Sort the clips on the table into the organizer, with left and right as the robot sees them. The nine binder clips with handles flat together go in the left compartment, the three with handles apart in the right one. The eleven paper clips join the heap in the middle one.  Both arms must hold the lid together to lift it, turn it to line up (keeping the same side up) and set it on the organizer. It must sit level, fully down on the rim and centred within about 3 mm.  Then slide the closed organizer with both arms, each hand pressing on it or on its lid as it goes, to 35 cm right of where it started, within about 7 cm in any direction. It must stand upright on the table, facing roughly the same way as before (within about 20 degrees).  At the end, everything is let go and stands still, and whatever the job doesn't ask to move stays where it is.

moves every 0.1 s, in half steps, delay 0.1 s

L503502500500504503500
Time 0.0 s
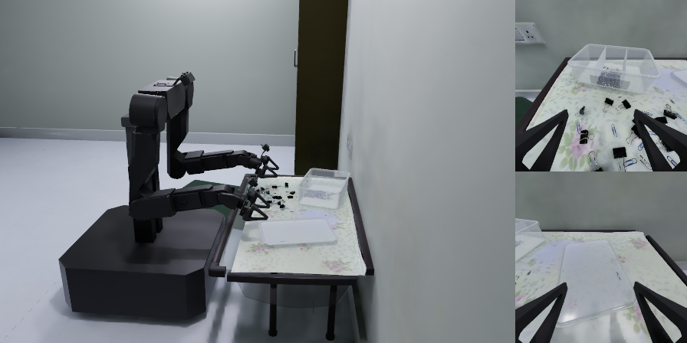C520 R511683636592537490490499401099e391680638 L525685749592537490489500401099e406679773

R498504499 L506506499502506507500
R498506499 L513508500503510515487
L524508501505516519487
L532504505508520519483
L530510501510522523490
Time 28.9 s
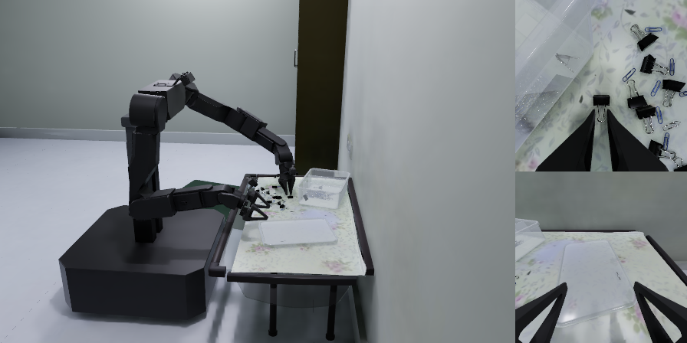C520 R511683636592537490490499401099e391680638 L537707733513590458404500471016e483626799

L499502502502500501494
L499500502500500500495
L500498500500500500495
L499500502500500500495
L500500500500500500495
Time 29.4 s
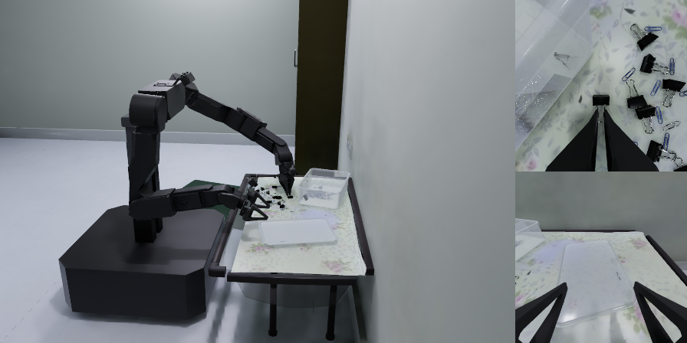C520 R511683636592537490490499401099e391680638 L537707733513590458404500471008e482626799

L499500502500500500506
hold
hold
hold
hold
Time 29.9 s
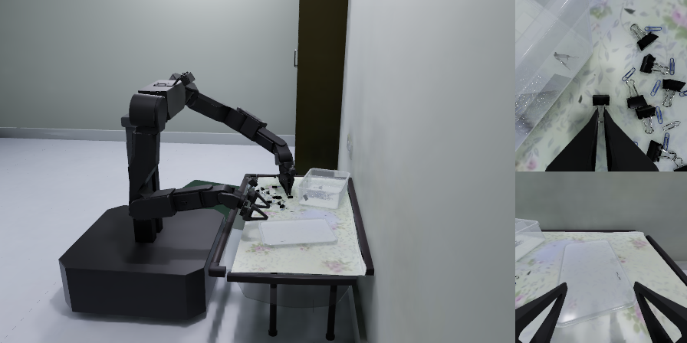C520 R511683636592537490490499401099e391680638 L537707733513590458404500471008e483625799

L502488501
L502476501503502500500
L511440506508508496500
L523406516512512491500
L549370526515518481500
L553358524519522476500
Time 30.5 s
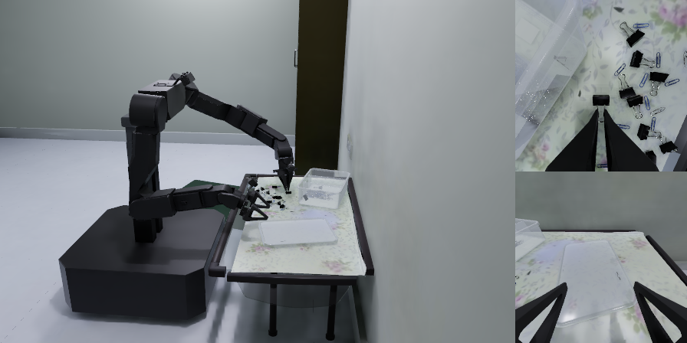C520 R511683636592537490490499401099e391680638 L536698735510593465402502479008e483621801

L553378529520524478500
L554396535517526478500
L564434551516518480500e509458502
L571460561512512481500e507472498
L572474557510508485500
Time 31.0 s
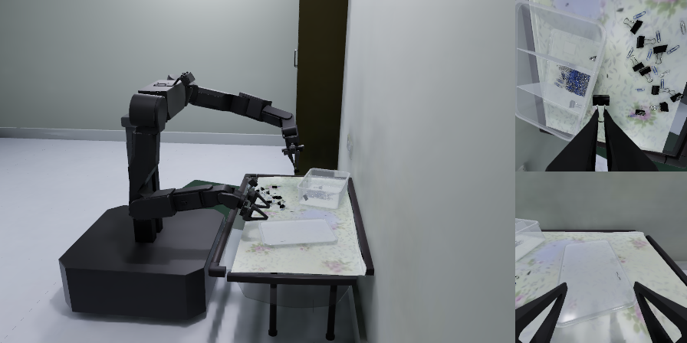C520 R511683636592537490490499401099e391680638 L546678744518596478402520505008e487606803

L576472550510510485500
L581466536506512482500
L572476529507510485500
L567494522508510486500
L573504517508514483500
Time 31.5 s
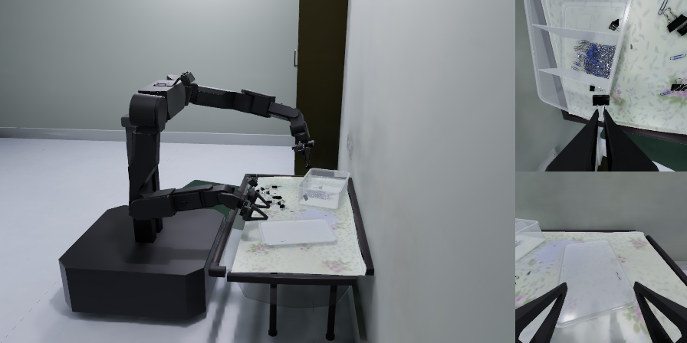C520 R511683636592537490490499401099e391680638 L562677757528595484406530518008e490602799

L561524497507512485500
L550536491508510486500
L526524490503506492500
L518534494502502497500
L523550493501506496500
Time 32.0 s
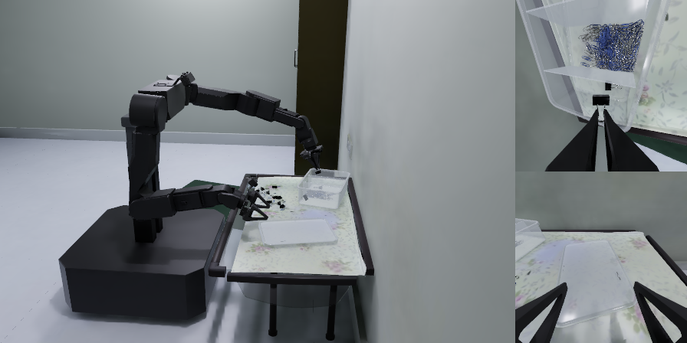C520 R511683636592537490490499401099e391680638 L573684757537592485413540529008e496603787

L520556491504504498500
L514546488
L514522498
L511508506
L508502503501500498514
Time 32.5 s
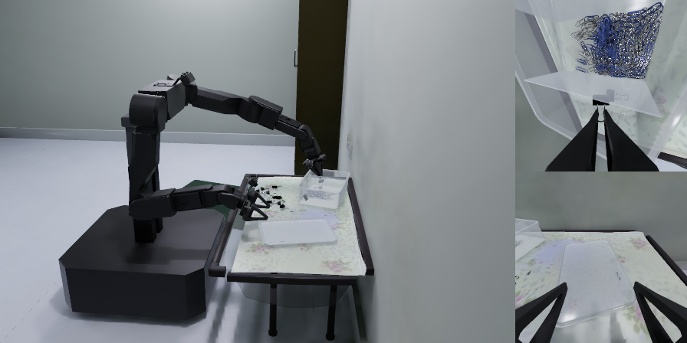C520 R511683636592537490490499401099e391680638 L577694756537592485414540532008e498607778

L505504497501500498508
L499494492
L493484492
L482454494496496505500
L478424508494488508500
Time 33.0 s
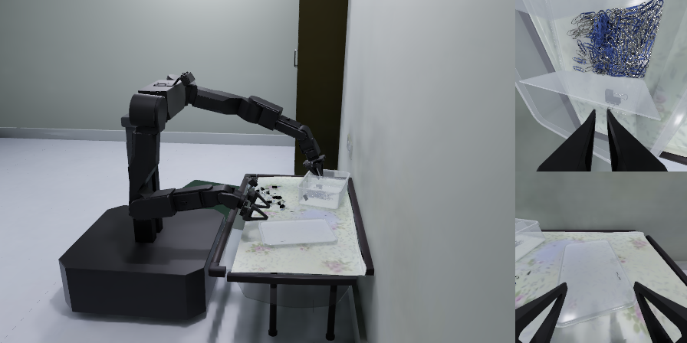C520 R511683636592537490490499401099e391680638 L575695755535593488413538532017e498607779

L471406510491484505500
L461402495489480504500e461492594
L446436468489486504512e460520576
L441474446483490505512
L430502453491494508506
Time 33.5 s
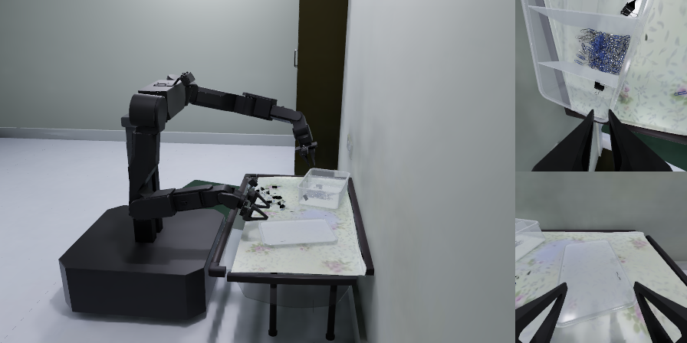C520 R511683636592537490490499401099e391680638 L563680756529595490406531514024e491606796

L460494473492496504500
L471484475494494501500
L466482466495488503500
L445492447491492505500
L459496462492494504500
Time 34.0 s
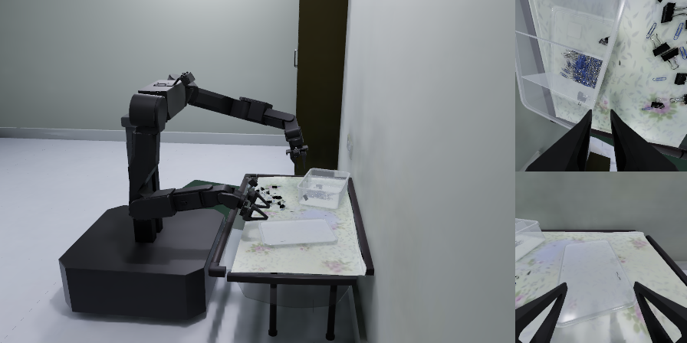C520 R511683636592537490490499401099e391680638 L550681746524596488403524505027e487612801

L462490465493496502500
L460484463492488504500
L449488452491490505500
L460494463493494505500
L463496463493496502500e486530502
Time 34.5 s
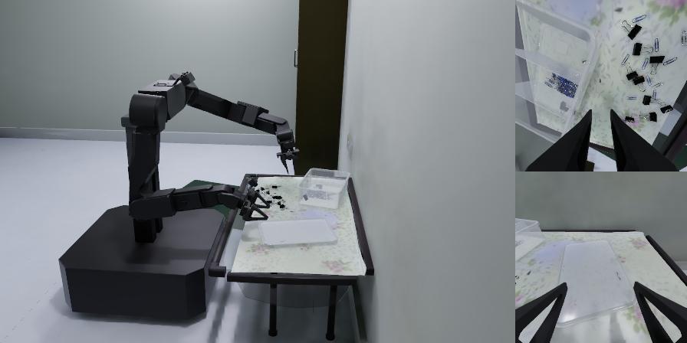C520 R511683636592537490490499401099e391680638 L538681736519597486402519496027e484619802

L459498455492490504500e486536499
L443506440487490507500
L460502453490496503500
L464502449490498503500
L463510447489492504500
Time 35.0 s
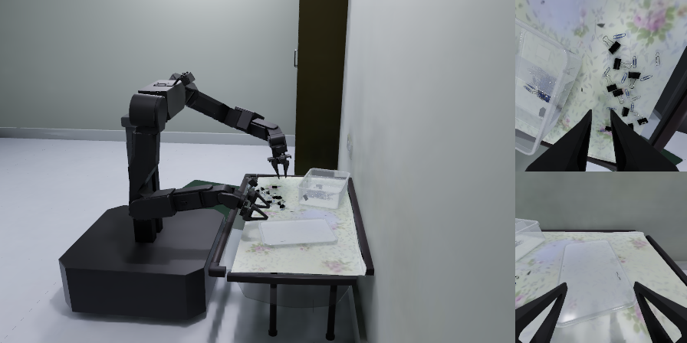C520 R511683636592537490490499401099e391680638 L528685729516597484402514486027e480626802

L447522438488492506500
L459514452491496505500e498518486
L463510453489496504500e501514486
L465512454493492502500
L452518442489492504500
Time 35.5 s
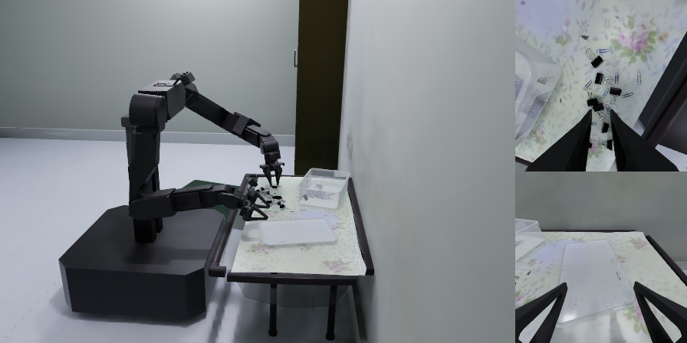C520 R511683636592537490490499401099e391680638 L519690720514597479404508475027e478633800

L451520449491498505500
L461518462493498505500
L478512467494494501500
L473516463493496502500
L472514465493500502500e500514484
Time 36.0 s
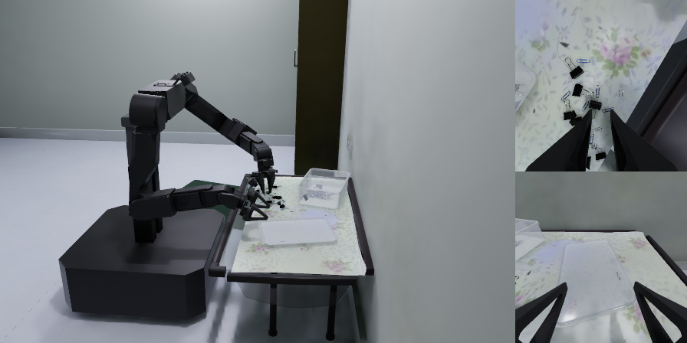C520 R511683636592537490490499401099e391680638 L510696711511596475405503468027e476639796

L480508474494500501500e501506488
L486502479496500499500
L494496482
L491500483
L492504484497500500500
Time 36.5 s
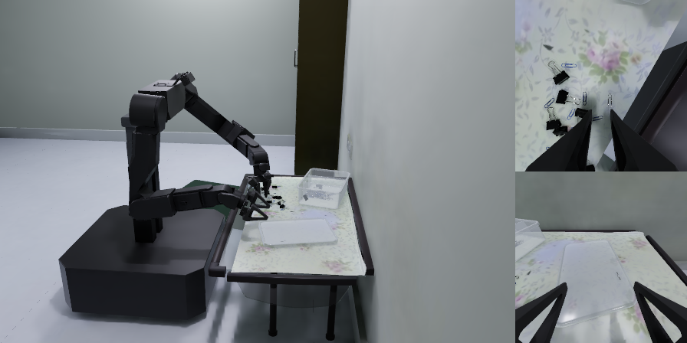C520 R511683636592537490490499401099e391680638 L506699708510596473406501466027e475642794

L491506483
L489508481497498500500
L492508484
L494504488
L497500490
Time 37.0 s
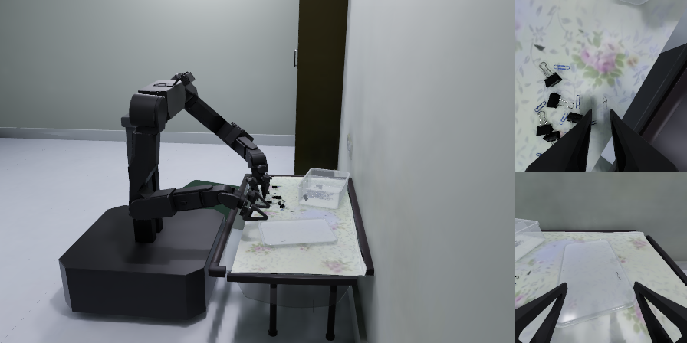C520 R511683636592537490490499401099e391680638 L504701706510595472406500465027e474644793

L501496493
L501496493
L501498493
L501498493
L501498493
L501498496
hold
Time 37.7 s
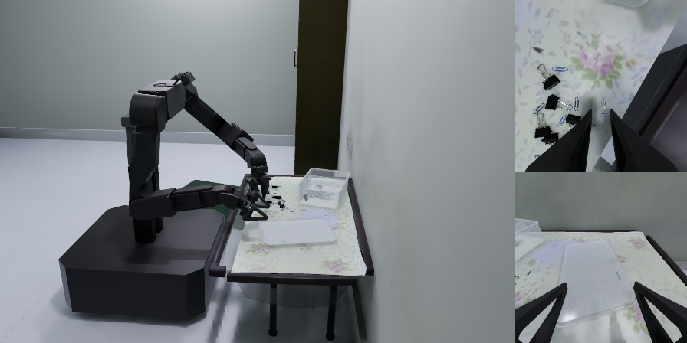C520 R511683636592537490490499401099e391680638 L504701705510595472406500465027e474644792

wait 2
L501510496
L499518494
L495524496
L494524501
L497522500
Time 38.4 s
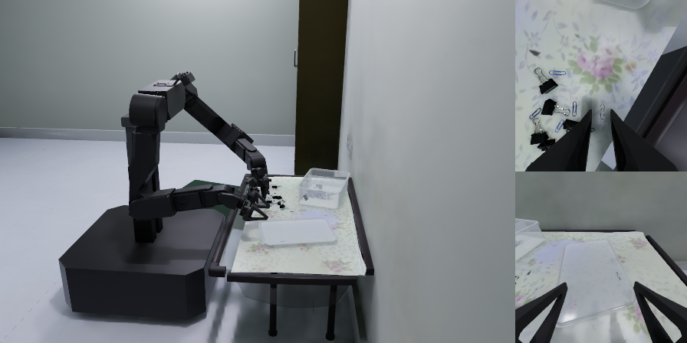C520 R511683636592537490490499401099e391680638 L504704703511595471406500465027e474645791

L498516499
L499510502
L499506504
L498506503
L498506503
L498512503
L500516503
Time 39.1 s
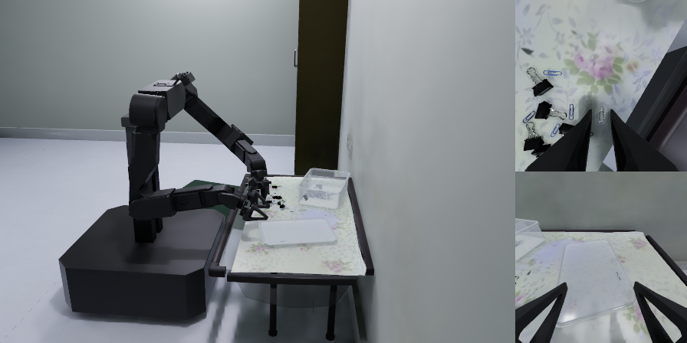C520 R511683636592537490490499401099e391680638 L504706703511595471406500465027e474646790

L499516502
L499508502500500500495
L498502499500500500495
L497502500502500501494
L497502500500500500494
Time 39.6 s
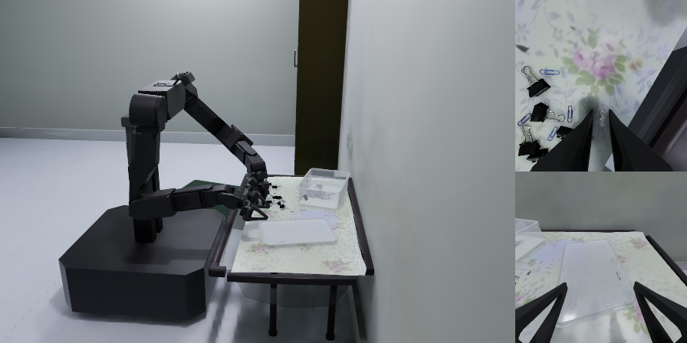C520 R511683636592537490490499401099e391680638 L504708703511595471406500465022e474647790

L498502499499500502494
L497502500500500503494
L499502502502498501494
L500502500500500500495
L498502499499500502495
